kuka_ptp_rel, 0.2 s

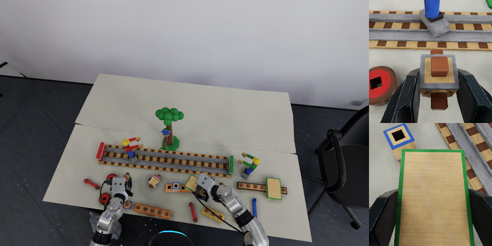R joints -50 -57 33 -11 42 46 36, 307 -71 68, 31 66 -69, 91 -42 0, 63. L joints -6 43 14 -27 -54 51 19, 311 245 57, 86 2 -51, 2 -100 0, 31. Camera 49 -21 1073, 49 3 -87, 9 -100 1

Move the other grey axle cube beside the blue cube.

R: PTP_REL {A1 4.93, A2 -4.61, A3 -8.12, A4 -4.02, A5 6.90, A6 4.88, A7 -5.87}
R: GRIP(21.5)
L: PTP_REL {A1 3.51, A2 5.30, A3 0.97, A4 2.19, A5 2.01, A6 -4.70, A7 -12.46}
L: GRIP(0.0)
